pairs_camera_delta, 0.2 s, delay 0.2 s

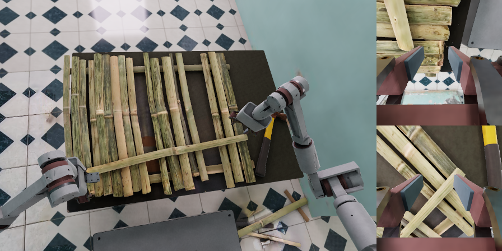R 192 5 868, -6 19 98, 80 59 -7, 49. L -321 197 736, -18 41 89, 25 90 -37, 40. Camera 873, 17 -36 -92

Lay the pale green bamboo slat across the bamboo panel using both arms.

R: position x=+109 y=-27 z=+36 rotation rx=+3.4 ry=-3.0 rz=-11.8 grip=+1 | L: position x=+3 y=+25 z=+2 rotation rx=-1.2 ry=-0.2 rz=+0.4 grip=+1
